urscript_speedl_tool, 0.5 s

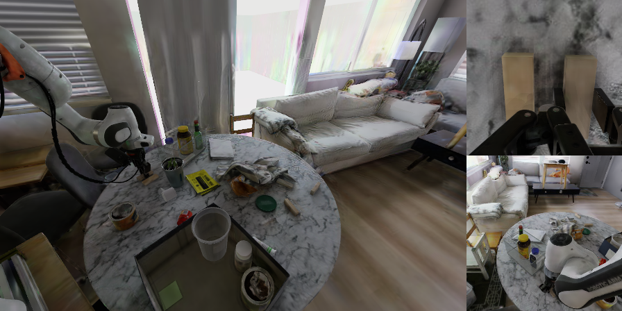R -438 589 681, 1 100 0, -81 0 59, 31. Camera 606, 0 57 82, 100 0 0

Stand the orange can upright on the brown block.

speedl(in_tool([0.031, -0.031, -0.066, 0.00, 0.00, 0.05]), a=5)
rq_move(152)
